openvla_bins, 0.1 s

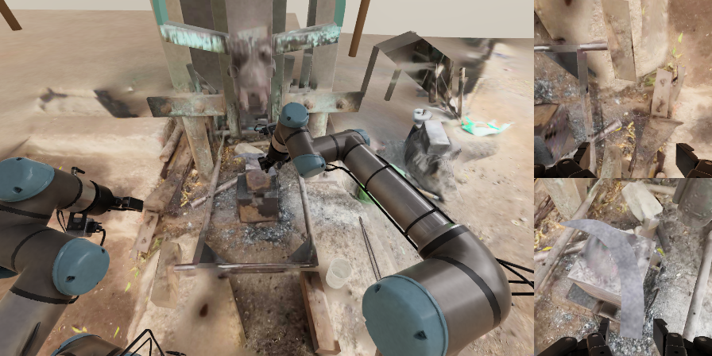R 22 -38 891, -16 42 90, 91 -28 30, 49. L -411 88 683, 1 28 96, -100 -1 2, 88. Camera 961, 1 -70 -71

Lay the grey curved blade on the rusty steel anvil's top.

131 132 121 128 128 128 144 128 128 128 128 128 128 255
